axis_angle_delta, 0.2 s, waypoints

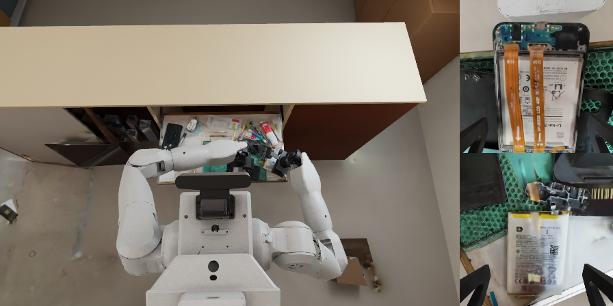R 398 -283 45, 15 32 -93, 91 -42 0, 84. L 384 -96 24, -17 2 -98, 8 100 1, 89. Camera 1 -36 1404, 32 -1 -95, -2 -100 0

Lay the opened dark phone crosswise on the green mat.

right position: 0.0 0.0 0.0; rotation: 0.04 0.82 0.57 0.5; gripper: 8.4
left position: -0.1 0.0 -0.2; rotation: -0.74 -0.06 -0.67 0.3; gripper: 4.8
